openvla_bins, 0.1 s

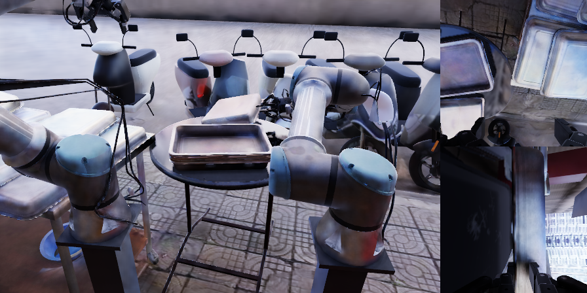R 195 -193 1566, -94 10 32, -22 -90 -38, 23. L -333 -348 938, 4 54 84, -99 -7 9, 88. Camera 661, 0 -88 -48

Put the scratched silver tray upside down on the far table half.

129 133 130 127 130 123 116 128 128 128 128 128 128 255
